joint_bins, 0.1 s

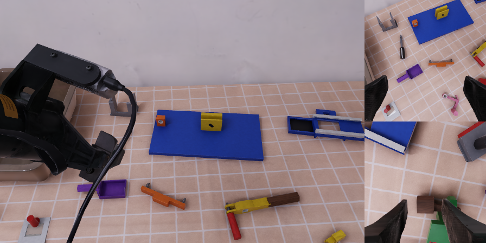R joints -19 112 -75 5 48 -37, 385 -422 48, 16 0 -99, 24 -97 4, 42. L joints -24 66 -56 -5 48 6, 273 155 234, 51 -28 -81, -49 -87 0, 100. Camera 14 18 543, 68 2 -73, -1 -100 -3

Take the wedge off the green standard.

128 129 128 128 127 128 106 128 128 128 128 128 128 255
